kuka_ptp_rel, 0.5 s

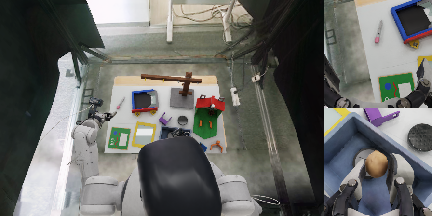R joints -110 -57 57 -123 -78 14 36, 335 -63 68, 71 41 -57, 50 -87 1, 32. L joints 100 -72 -110 -117 57 -22 -62, 455 358 211, 79 -18 -59, -23 -97 -1, 126. Camera 29 17 1239, 39 1 -92, 0 -100 -1

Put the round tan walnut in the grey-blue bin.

R: PTP_REL {A1 -0.07, A2 -0.68, A3 -0.66, A4 2.48, A5 -0.38, A6 -0.17, A7 -2.23}
R: GRIP(0.0)
